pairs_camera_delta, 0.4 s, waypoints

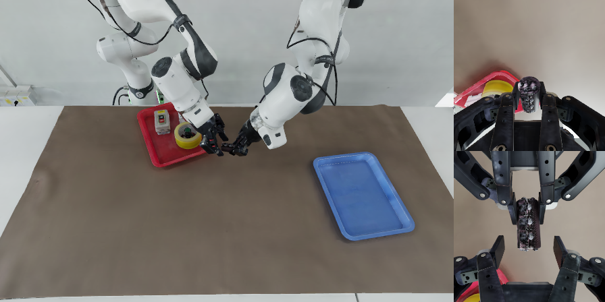R -14 -14 918, 47 61 64, -23 78 -58, 66. L 25 -8 914, -47 43 77, -23 79 -58, 29. Camera 889, 2 -59 -81

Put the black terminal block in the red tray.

R: position x=+2 y=+3 z=+0 rotation rx=+0.5 ry=-0.1 rz=+0.6 grip=-66 | L: position x=+0 y=+2 z=-1 rotation rx=+0.4 ry=-0.1 rz=+0.3 grip=-29
